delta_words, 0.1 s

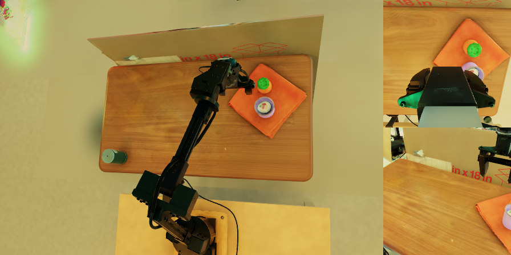R -133 758 214, 0 100 1, 100 0 -3, 51. Camera 879, -30 94 16, 95 30 0

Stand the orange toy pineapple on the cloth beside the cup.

R right 0 open 1
